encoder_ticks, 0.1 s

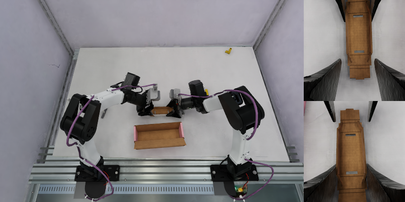R joints 24 113 48 21 -60 -39, 307 -24 18, -1 94 -35, 100 1 0, 45. L joints -25 104 60 -20 42 53, 307 59 43, 2 -76 -65, -100 -2 0, 55. Camera -167 21 946, 50 4 -87, 0 -100 -4
2318,3329,2596,2292,1367,1604,45,1763,3228,2736,1822,2531,2653,55

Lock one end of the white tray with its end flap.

2324,3319,2598,2263,1384,1588,34,1759,3231,2714,1853,2520,2638,45
